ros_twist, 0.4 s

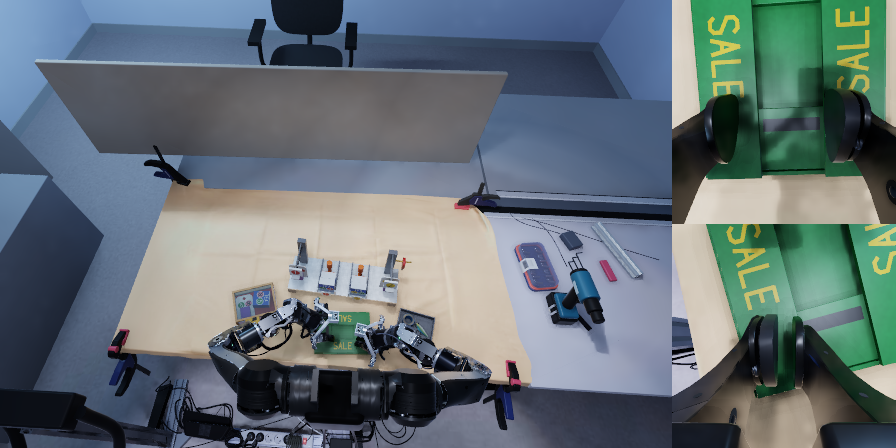R 222 -67 25, 14 62 -77, 97 -23 0, 9. L 260 25 25, 2 -63 -78, -100 -2 0, 59. Camera -143 1 1255, 55 2 -83, 5 -100 1

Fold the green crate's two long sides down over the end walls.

right_twist: {linear: {x: -0.002, y: 0.005, z: 0.004}, angular: {x: 0.06, y: 0.01, z: 0.02}}
right_gripper: {position: 0.008}
left_twist: {linear: {x: 0.004, y: -0.003, z: 0.019}, angular: {x: -0.03, y: -0.02, z: 0.02}}
left_gripper: {position: 0.019}
